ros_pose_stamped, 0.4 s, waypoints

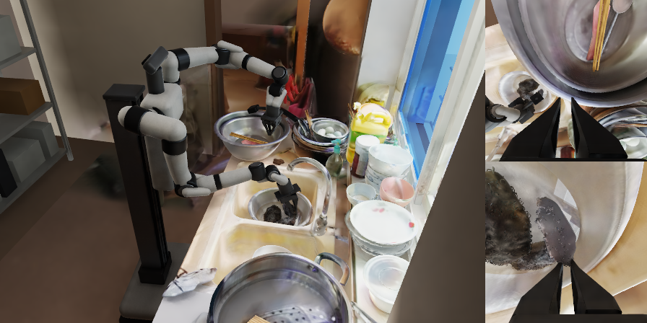R 527 -64 77, 39 -16 -91, 89 32 32, 12. L 409 188 291, -4 2 -100, 35 94 0, 17. Camera 444 -1289 1143, -9 82 -56, 99 11 0
right_pose: {position: {x: 0.5267, y: -0.0636, z: 0.0768}, orientation: {x: 0.581, y: 0.785, z: 0.053, w: 0.208}}
right_gripper: {position: 0.0120}
left_pose: {position: {x: 0.4086, y: 0.1884, z: 0.2914}, orientation: {x: -0.175, y: -0.984, z: -0.004, w: 0.021}}
left_gripper: {position: 0.0166}

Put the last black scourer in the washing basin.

right_pose: {position: {x: 0.5269, y: -0.0633, z: 0.0768}, orientation: {x: 0.582, y: 0.785, z: 0.054, w: 0.208}}
right_gripper: {position: 0.0402}
left_pose: {position: {x: 0.4086, y: 0.1885, z: 0.2914}, orientation: {x: -0.175, y: -0.984, z: -0.004, w: 0.021}}
left_gripper: {position: 0.0181}
